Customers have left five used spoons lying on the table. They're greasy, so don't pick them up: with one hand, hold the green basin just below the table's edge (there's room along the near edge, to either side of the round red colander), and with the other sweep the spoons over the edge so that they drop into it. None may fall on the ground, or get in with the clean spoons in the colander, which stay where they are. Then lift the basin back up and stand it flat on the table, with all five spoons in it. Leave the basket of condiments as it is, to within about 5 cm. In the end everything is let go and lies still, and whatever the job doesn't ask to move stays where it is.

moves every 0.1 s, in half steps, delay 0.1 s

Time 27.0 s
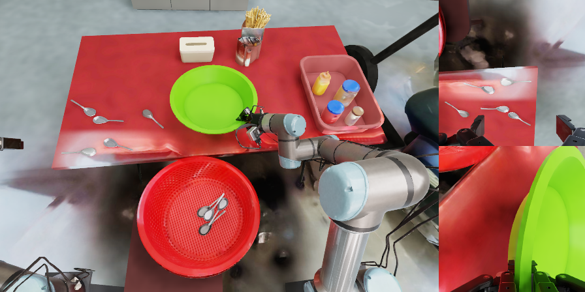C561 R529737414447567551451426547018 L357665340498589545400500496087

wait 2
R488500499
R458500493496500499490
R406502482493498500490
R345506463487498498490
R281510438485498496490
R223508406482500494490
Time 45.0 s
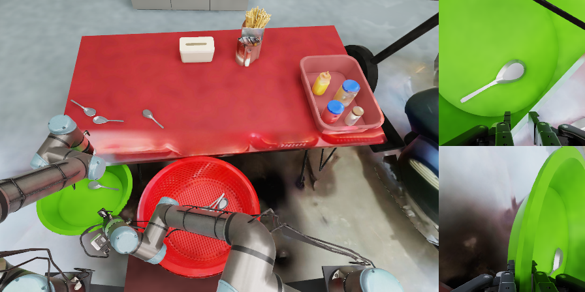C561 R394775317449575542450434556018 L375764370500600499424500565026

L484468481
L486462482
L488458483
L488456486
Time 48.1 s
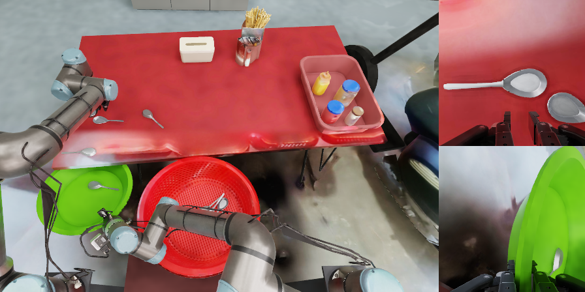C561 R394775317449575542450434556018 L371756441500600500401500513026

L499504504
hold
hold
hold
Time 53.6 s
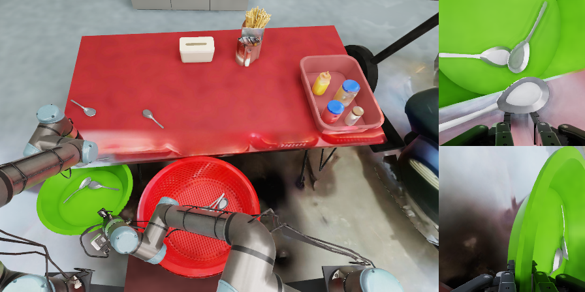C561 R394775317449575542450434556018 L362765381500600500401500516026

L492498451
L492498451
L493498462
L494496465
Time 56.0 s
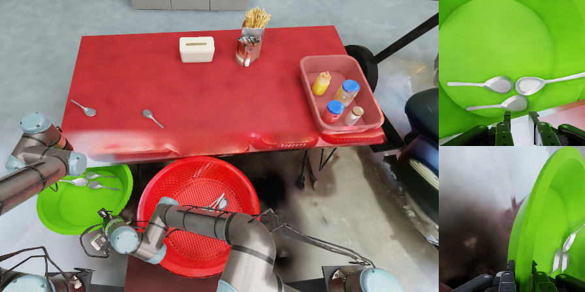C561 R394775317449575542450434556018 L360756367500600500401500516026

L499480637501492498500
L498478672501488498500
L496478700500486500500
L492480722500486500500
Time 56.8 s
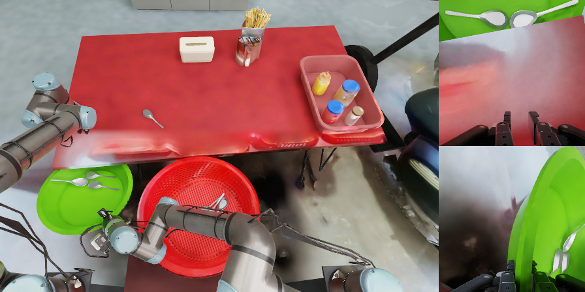C561 R394775317449575542450434556018 L359751409500600501400500507026

L464514713503484500500
L463520695500484500500
L463524672500484500500
L462526647500486500500
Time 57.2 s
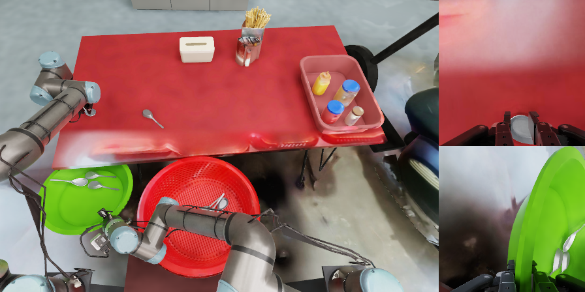C561 R394775317449575542450434556018 L355752436500600502400500501026

L464526621500488500500
L469522594500490500500
L478518566500492500500
L484512541
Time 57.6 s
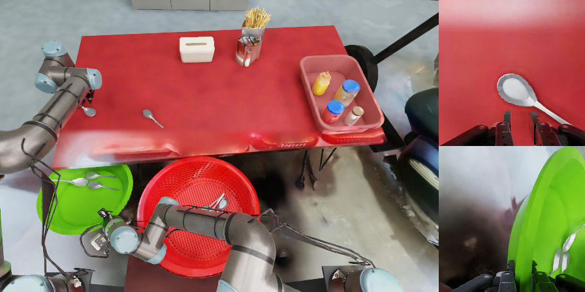C561 R394775317449575542450434556018 L351755451500600502400500495026

L490508523
L494506511
L496504505
L498504503
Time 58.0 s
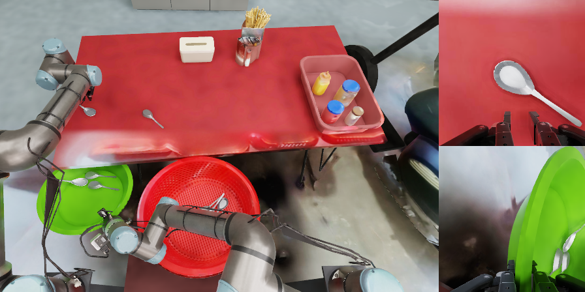C561 R394775317449575542450434556018 L350756455500600502400500494026

hold
hold
hold
hold
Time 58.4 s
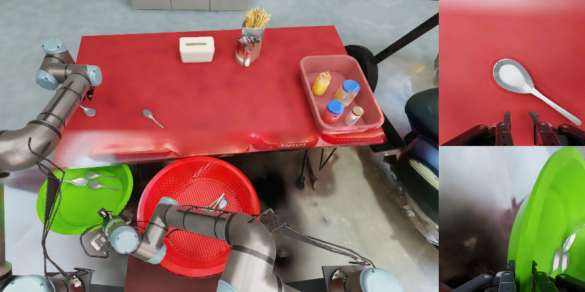C561 R394775317449575542450434556018 L349756456500600502400500493026

hold
L501512496
L501524496
L501534496
L500540493
L501546488
L501544488497500500500
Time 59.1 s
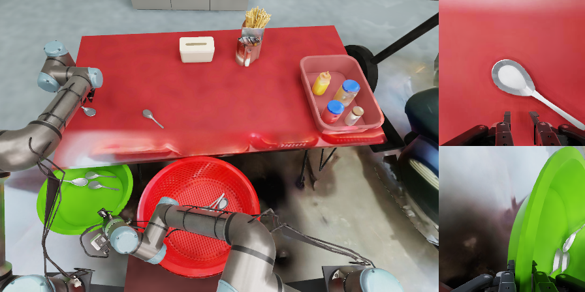C561 R394775317449575542450434556018 L349760455500600502400500493026

L502534477
L503524470
L503516462498498499500
L504504458
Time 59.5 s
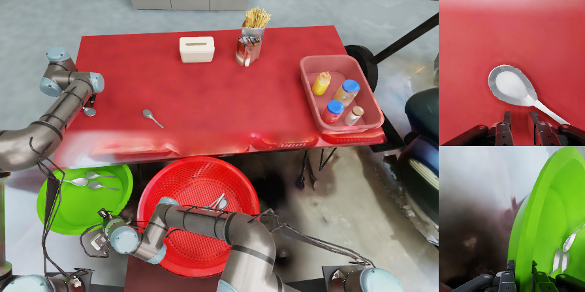C561 R394775317449575542450434556018 L349764453500600500400500493026

L507500455500496500500
L507498455
L508496453
L506496452500496500500
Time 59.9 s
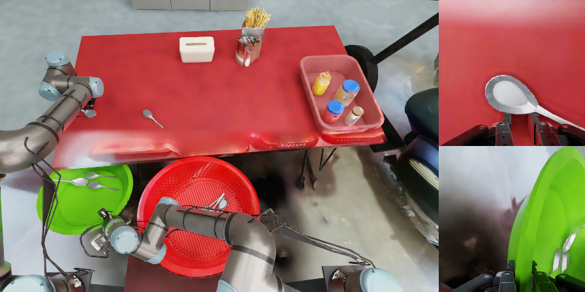C561 R394775317449575542450434556018 L349765447500600500400500492026

L505496454
L505496454500496500500
L506496452500494500500
L508496453
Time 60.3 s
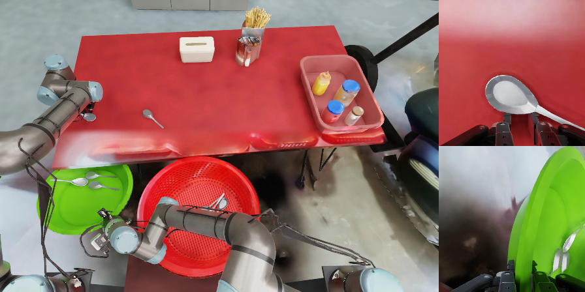C561 R394775317449575542450434556018 L350765442500600500400500490026

L508496453500494500500
L508496453500494500500
L508496453501494498500
L506496452501494498500
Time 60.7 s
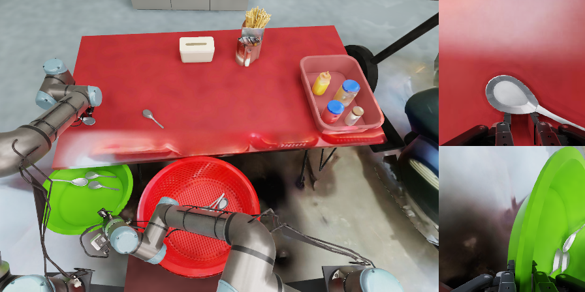C561 R394775317449575542450434556018 L350765436500600499401500488026

L508496453501494498500
L508496453500494500500
L508496453500494500500
L509496452500494500500
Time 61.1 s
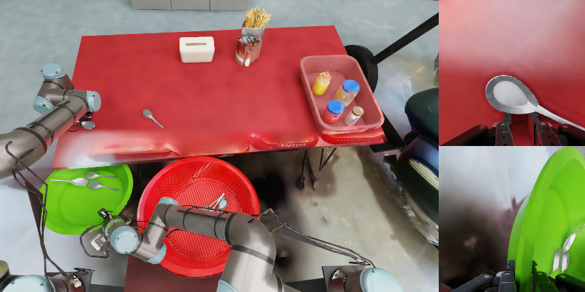C561 R394775317449575542450434556018 L351765430500600499401500485026

L509496454500494500500
L511496453500494500500
L511496453502494501500
L511496453502494501500
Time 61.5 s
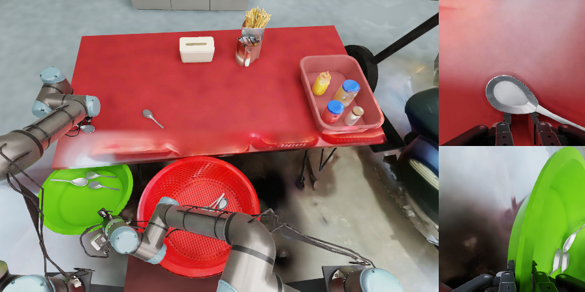C561 R394775317449575542450434556018 L352765424500600499402500482026

L511496453502494501500
L511496453501492498500
L509496454501492498500
L511496453501492498500
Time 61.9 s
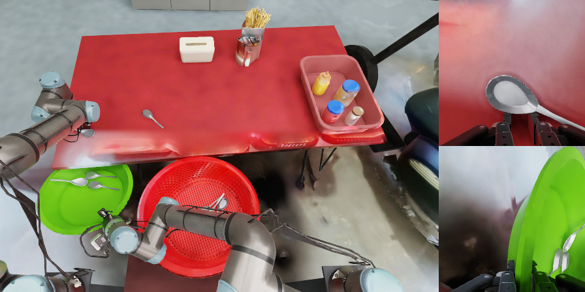C561 R394775317449575542450434556018 L353765419500600500402500480026

L512496454500494500500
L512496454500494500500
L512496454
L513496452500494500500
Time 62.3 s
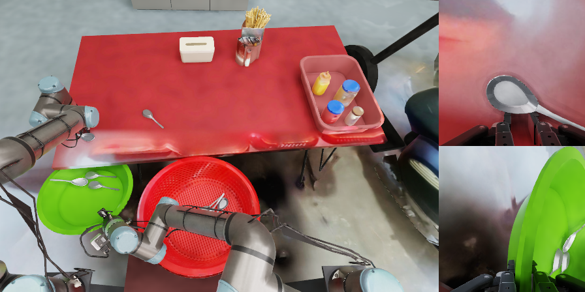C561 R394775317449575542450434556018 L354765413500600499403500477026

L512496454500494500500
L513498452500494500500
L513498452500494500500
L514498455502494501500
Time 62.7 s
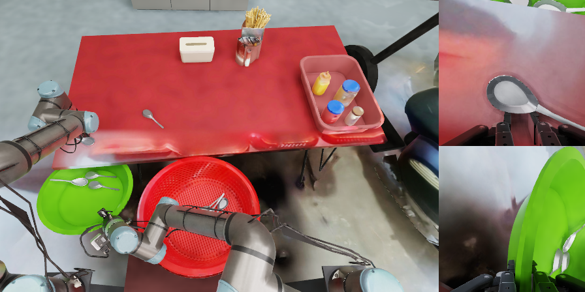C561 R394775317449575542450434556018 L355765408500600499403500474026

L514498455503494500500
L515496454503494500500
L514496455501494498500
L515496454500494500500
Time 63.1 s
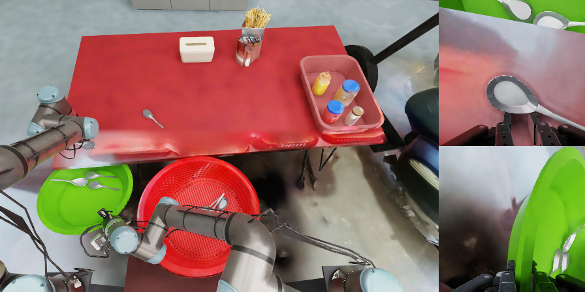C561 R394775317449575542450434556018 L356765402500600500404500472026

L515496454500492500500
L515498454500492500500
L517498455500492500500
L517498455500494500500
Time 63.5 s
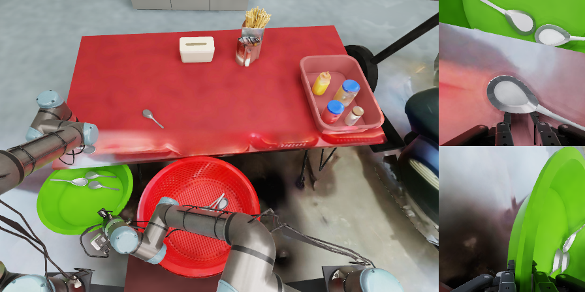C561 R394775317449575542450434556018 L358765396500600499405500469026

L517498455500494500500
L517498455
L517498455500494500500
L517498455501494498500
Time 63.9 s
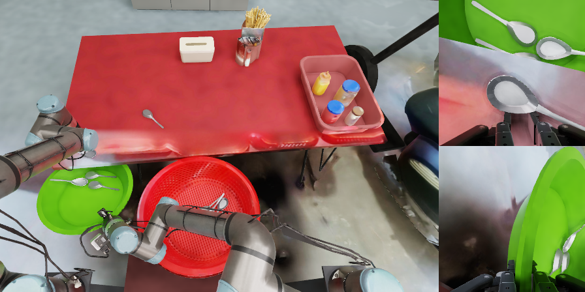C561 R394775317449575542450434556018 L360765391500600499406500466026

L517496455501494498500
L518496453501494498500
L519496454
L519498454500494500500
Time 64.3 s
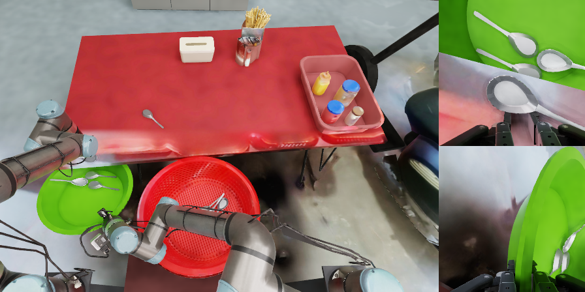C561 R394775317449575542450434556018 L361765386500600499407500464026

L519498454
L520498457
L521498456
L521498456
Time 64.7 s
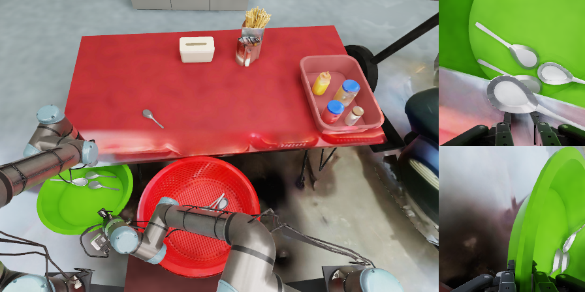C561 R394775317449575542450434556018 L364765380500600499408500462026

L520498457
L520496457
L517494460
L516494462
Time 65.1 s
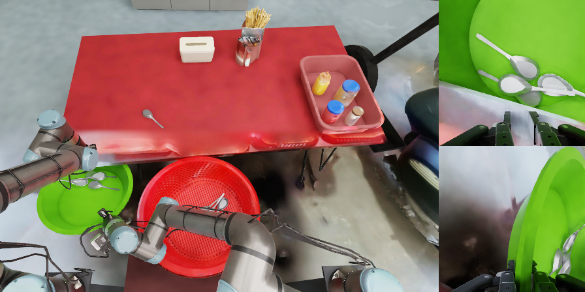C561 R394775317449575542450434556018 L366765375500600499408500462026

L515492466
L515484471
L512474474
L512468477
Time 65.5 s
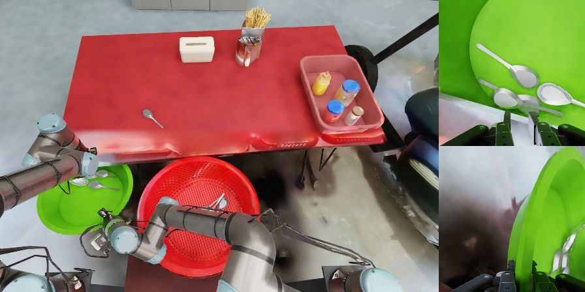C561 R394775317449575542450434556018 L367764371500600499408500462026

L508462479
L509458482
L508456483
L507466488
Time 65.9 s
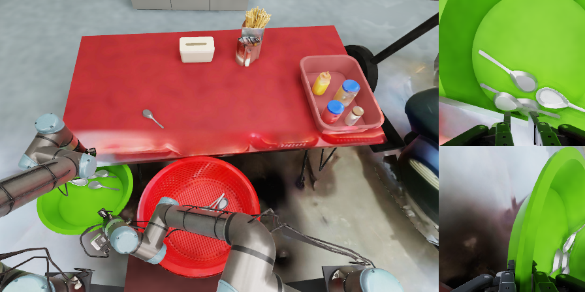C561 R394775317449575542450434556018 L368760368500600499408500462026

L504476491
L503486492
L502492497
L502496497
